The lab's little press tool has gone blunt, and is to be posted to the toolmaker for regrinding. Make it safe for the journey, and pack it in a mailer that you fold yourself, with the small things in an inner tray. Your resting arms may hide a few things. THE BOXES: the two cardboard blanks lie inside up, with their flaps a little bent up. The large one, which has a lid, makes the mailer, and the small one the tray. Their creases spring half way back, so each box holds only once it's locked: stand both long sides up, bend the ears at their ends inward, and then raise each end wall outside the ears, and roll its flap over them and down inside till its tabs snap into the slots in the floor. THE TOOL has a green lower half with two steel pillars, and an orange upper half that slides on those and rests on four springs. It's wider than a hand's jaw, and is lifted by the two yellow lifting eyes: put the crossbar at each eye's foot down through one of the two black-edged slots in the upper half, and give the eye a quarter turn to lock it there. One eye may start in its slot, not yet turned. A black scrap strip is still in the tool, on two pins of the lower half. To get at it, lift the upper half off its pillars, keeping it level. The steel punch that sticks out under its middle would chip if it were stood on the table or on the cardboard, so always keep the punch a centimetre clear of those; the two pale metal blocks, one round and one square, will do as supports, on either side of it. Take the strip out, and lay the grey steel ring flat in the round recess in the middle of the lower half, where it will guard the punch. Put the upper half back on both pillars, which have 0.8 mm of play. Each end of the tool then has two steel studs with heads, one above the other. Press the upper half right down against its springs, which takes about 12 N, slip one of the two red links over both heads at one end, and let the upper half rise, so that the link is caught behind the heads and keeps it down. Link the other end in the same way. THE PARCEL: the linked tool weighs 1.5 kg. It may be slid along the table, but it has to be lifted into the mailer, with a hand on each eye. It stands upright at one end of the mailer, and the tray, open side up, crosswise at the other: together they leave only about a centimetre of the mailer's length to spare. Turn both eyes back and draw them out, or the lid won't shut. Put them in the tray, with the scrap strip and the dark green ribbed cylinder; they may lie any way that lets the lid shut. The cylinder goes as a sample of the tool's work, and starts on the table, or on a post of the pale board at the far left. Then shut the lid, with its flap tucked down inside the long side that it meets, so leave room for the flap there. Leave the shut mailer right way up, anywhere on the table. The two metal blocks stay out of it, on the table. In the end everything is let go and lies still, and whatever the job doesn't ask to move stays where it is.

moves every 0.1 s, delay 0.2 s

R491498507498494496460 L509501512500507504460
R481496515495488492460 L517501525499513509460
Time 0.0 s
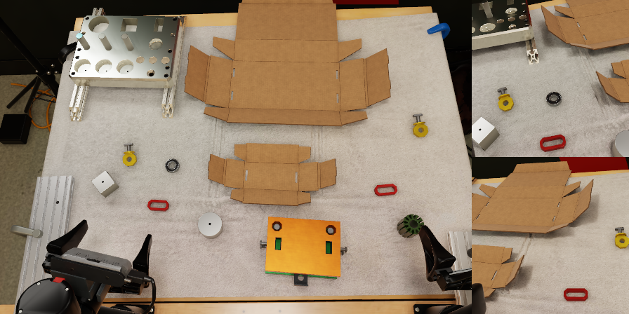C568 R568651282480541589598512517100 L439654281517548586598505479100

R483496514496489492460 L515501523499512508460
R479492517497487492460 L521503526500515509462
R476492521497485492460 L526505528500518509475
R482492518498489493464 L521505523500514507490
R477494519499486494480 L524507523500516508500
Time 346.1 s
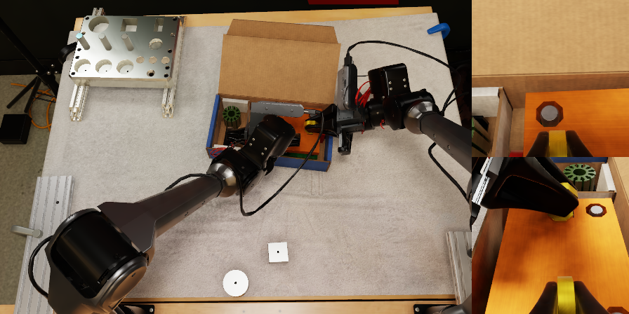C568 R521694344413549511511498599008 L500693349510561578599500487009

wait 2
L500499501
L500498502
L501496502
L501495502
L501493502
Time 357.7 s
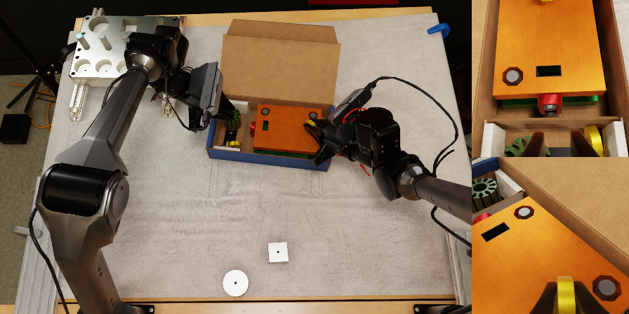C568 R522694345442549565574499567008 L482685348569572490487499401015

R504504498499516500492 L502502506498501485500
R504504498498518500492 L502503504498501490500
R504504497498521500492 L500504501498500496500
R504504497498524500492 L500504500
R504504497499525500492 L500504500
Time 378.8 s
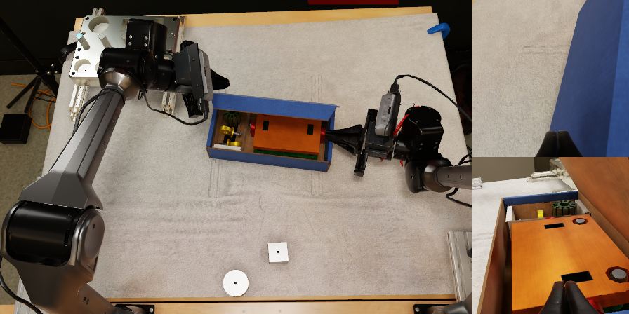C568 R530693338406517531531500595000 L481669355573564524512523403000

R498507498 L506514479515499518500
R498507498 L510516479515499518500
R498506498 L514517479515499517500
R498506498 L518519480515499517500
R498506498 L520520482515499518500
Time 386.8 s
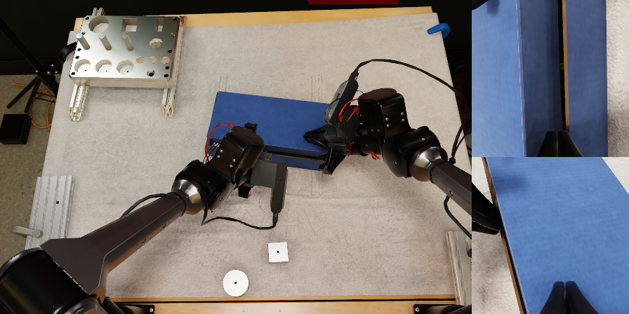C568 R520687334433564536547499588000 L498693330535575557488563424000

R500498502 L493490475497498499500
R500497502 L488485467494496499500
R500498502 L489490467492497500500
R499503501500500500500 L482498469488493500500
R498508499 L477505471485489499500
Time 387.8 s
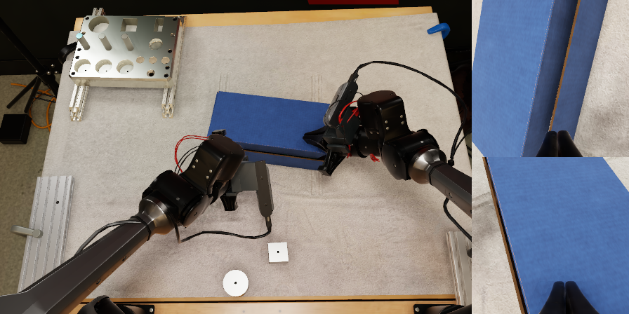C568 R520688334432563538547498588000 L485681321526578557515555418000

R506541483490501496500 L471501475482484495500
R506540483490500495500 L471500475481484495500
R506538483490500495500 L472499475481484494500
R506536483490500495500 L472499475481484494500
R507536483490500495500 L472499475482484494500
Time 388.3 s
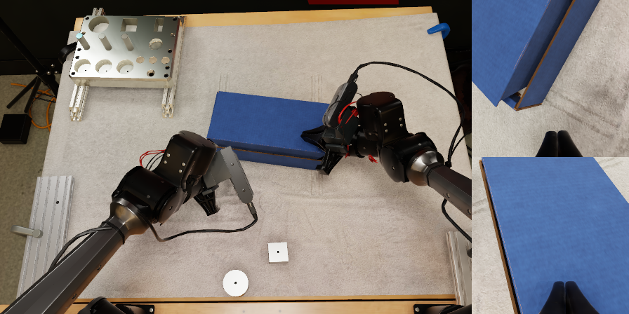C568 R519688335431560540548497588000 L470678316517586547543537418000

R507536483490500494500 L472499474482484494500
R507536483490500494500 L473499474482484494500
R507536483490500495500 L476498475482485494500
R507536483490500495500 L480499476484488494500
R507536483490500494500 L484500478486490495500
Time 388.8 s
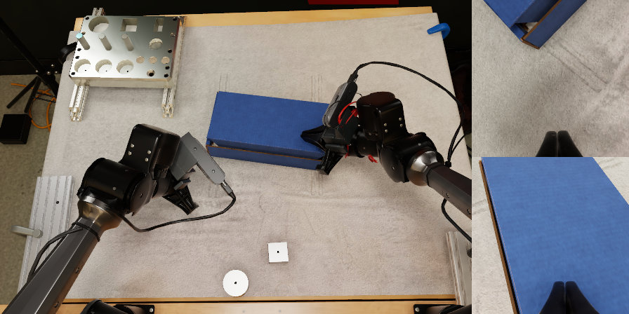C568 R519688335431560540548497588000 L457675311513592536566519428000

R507536483490500494500 L492502481489495496500
R507536483490500494500 L495502482490496496500
R507536483490500494500 L496502483491497496500
R507536483490500495500 L496502483491497497500
R507536483490500495500 L496501484491497497500
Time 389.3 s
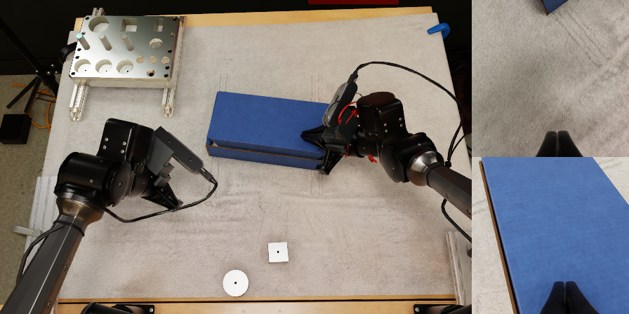C568 R519688335431560540548497588000 L451674308513595530576510435000

R507536483490500494500 L496501484491497497500
R507536483490500494500 L497501484491497496500
R507536483490500494500 L498503484491497496500
R507536483490500494500 L501503485492499497500
R507536483490500494500 L504504486493501497500
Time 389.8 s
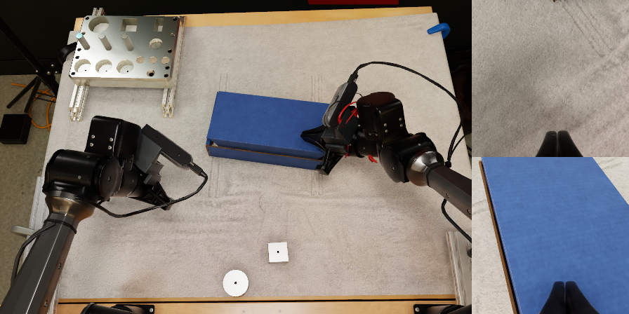C568 R519688335431560540548497588000 L447673307513596527580506440000

R507536483490500494500 L505504487494502498500
R507536483490500494500 L506505487494502498500
R507536483490500494500 L506505487494502498500
R507536483490500494500 L505505487494502498500
R507536483490500494500 L504504489495502498500
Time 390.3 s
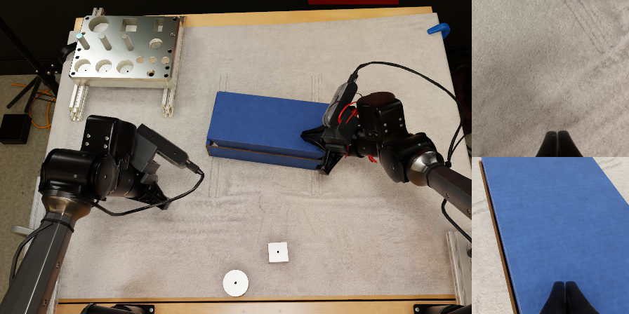C568 R519688335431560540548497588000 L447673306513596525581504442000

R507536483490500494500 L503503493497501499500
R507536483490500494500 L502503496
R507536483490500494500 L501502497
R507536483490500494500 L501502498
R507536483490500494500
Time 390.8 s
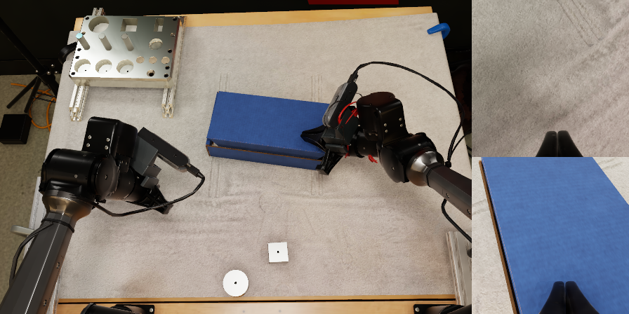C568 R519688335431560540548497588000 L448673304515597521581500441000

R507536483490500494500
R507536483490500494500
R507536483490500494500
R506529486491500495500
R505521489492500495500
R505515491493500496500
R504509493494500496500
R504502496495500497500
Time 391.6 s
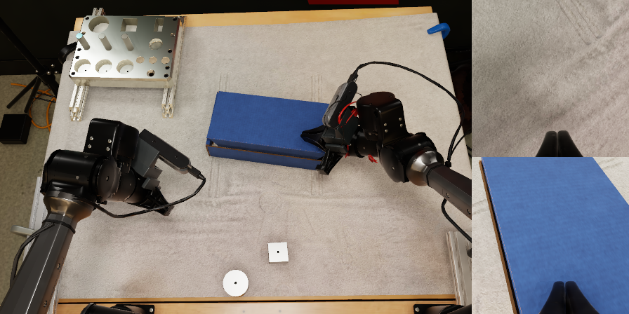C568 R519688335431561539548497588000 L448674304515597521581500441000

R503494498497499498500
R503495499
R502494501
R499489507504500501500
R499488508505500501500
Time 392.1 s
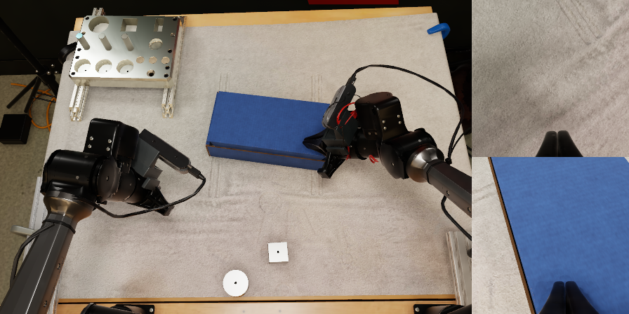C568 R520690332433567533547503588000 L448674303515597521581500441000

R499488509505500501500
R499487509505500501500
R499488508504500501500
R499489507504500501500
R499492505503500501500
R500495503
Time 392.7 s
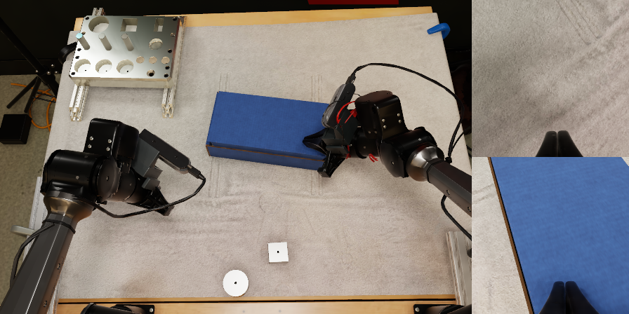C568 R520689333433566534547502588000 L448674303515597521581500441000

R500497502
R500498501
hold
hold
hold
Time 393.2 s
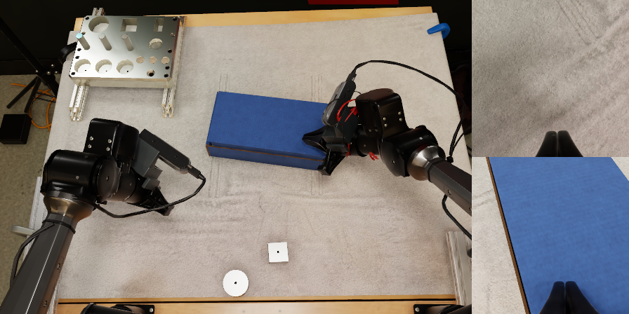C568 R519688334433565535547501589000 L448674303515597521581500441000

hold
hold
R501507498
R501513496
R501517494
R501520493
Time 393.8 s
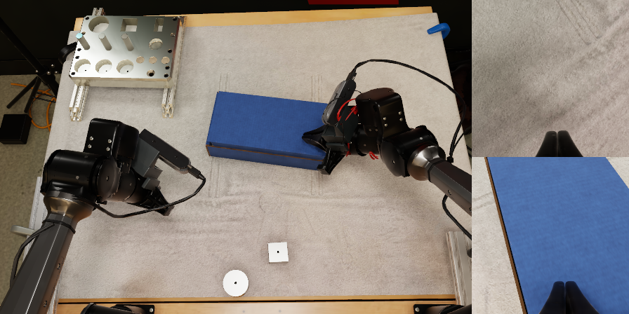C568 R519687334432564536547500589000 L448674303515597521581500441000

R500519494497500499500
R500518494496500499500
R501519492495500498500
R501520491495501498500
R502522489494501498500
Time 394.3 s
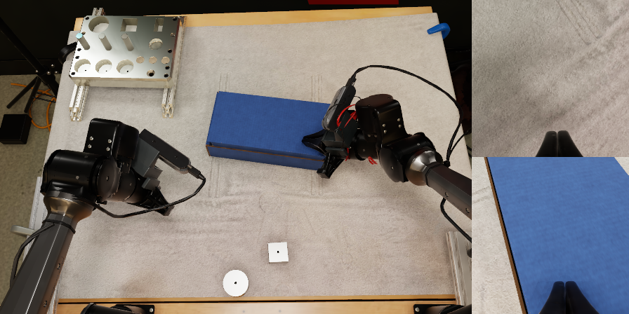C568 R519691334432563537547499588000 L448674303515597521581500441000

R503524488494501497500
R504524488493500497500
R503523488493500497500
R503523487493500497500
R503522487493500497500
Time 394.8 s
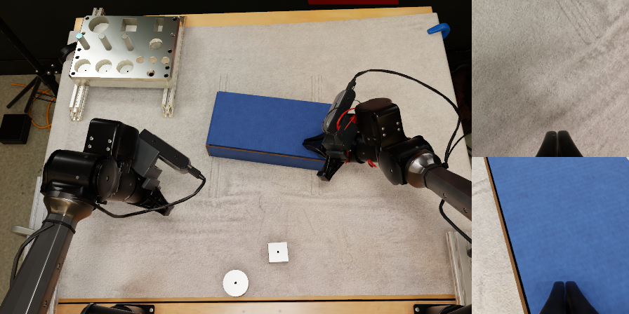C568 R520693333433565537547499588000 L448674304515597521581500441000

R503522488493500497500
R503522488493500498500
R503522488493500498500
R503522487493500497500
R502522487493500497500
R503521488493500497500
R503521488493500497500
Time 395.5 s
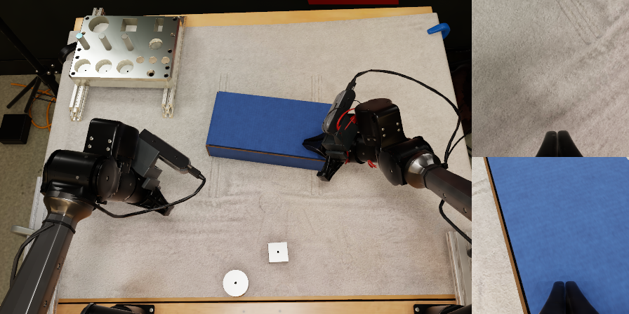C568 R520693333433564537547499588000 L448674304515597521581500441000

R503521488493500497500
R503521488493500497500
R503521488493500497500
R506507488494502497500
R508493488494503497500
R511480489495503497500
R510468492498503498500
R518469489497506496500
R527475484495509493500
R532484481492511491500
R534488478490512491500
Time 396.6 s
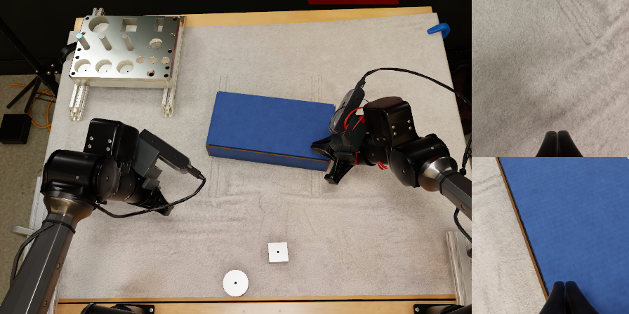C568 R526685327439571536552501585000 L448674304515597521581500441000

R536490475490512490500
R534490476491511491500
R535490475490511490500
R536490474490512490500
R534489476491511491500
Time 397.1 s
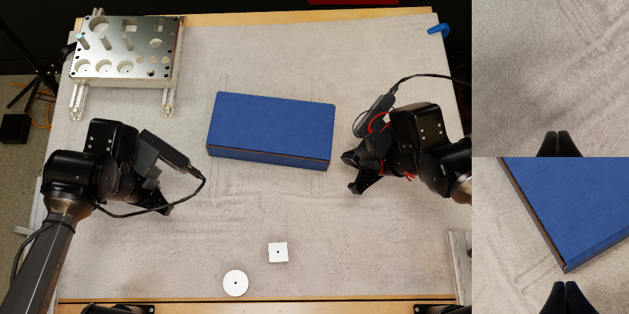C568 R538681319453581535563503578000 L448674304515597521581500441000

R535487476491511491500
R534487477491511491500
R532488478492511491500
R522490484494508494500
R519491487495507495500
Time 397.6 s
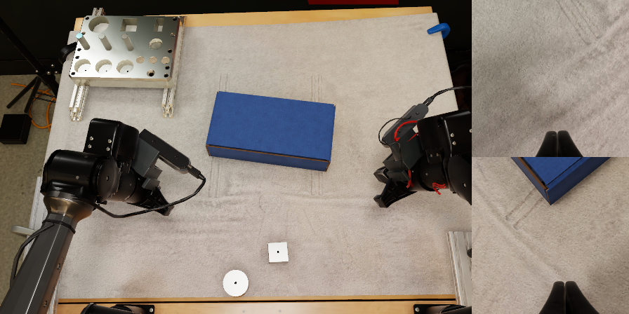C568 R552678309470591529574503567000 L448674304515597521581500441000

R517491488496506496500
R517491489497506496500
R514492490497505496500
R512493492497504497500
R510493494498504497500
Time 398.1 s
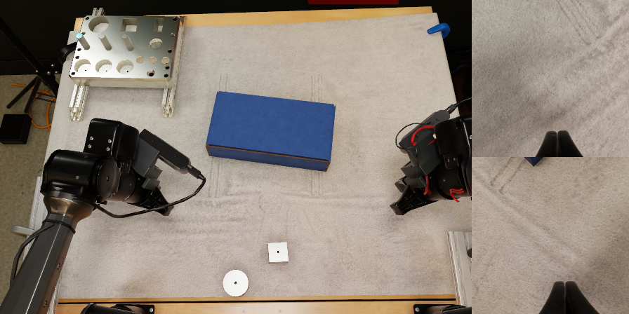C568 R559676304479595525579502561000 L448674304515597521581500441000

R509493494499503498500
R509493494499503498500
R509493495499503498500
R507493496499503498500
R505494497
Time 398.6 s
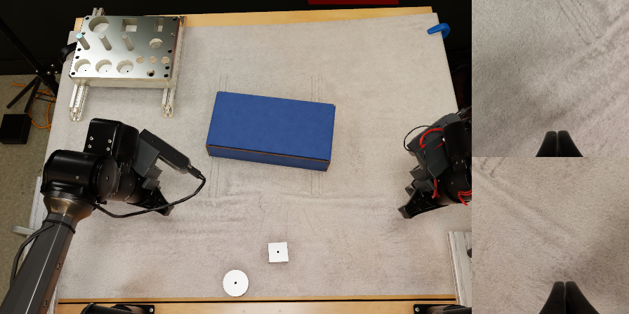C568 R563675301484596522582501558000 L448674304515597521581500441000

R503494498
R502495499
R502495500
R501495500
R501495500
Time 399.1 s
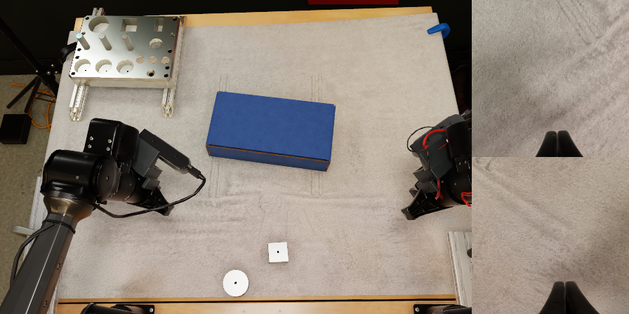C568 R564675300485597521582500557000 L448674304515597521581500441000

R501496500
R501498500
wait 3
R500500500500500500540 L500500500500500500540
R500500500500500500540 L500500500500500500540
R500500500500500500540 L500500500500500500540
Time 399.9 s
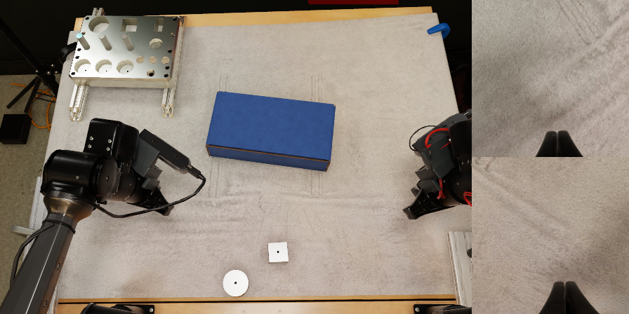C568 R564674300485596522583500556005 L448674304515597521581500441005

R500500500500500500539 L500500500500500500539
R500500500500500500525 L500500500500500500525
R500500500500500500510 L499500500500500500511
hold
hold
